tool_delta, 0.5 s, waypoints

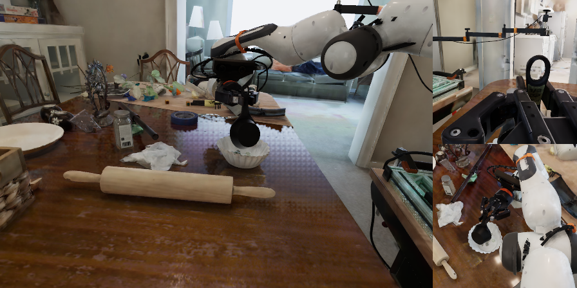R 90 158 642, 23 -9 -97, -97 0 -24, 22. Camera 332, 3 41 91, 100 -7 0

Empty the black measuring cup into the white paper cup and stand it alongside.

R500499500500500500479
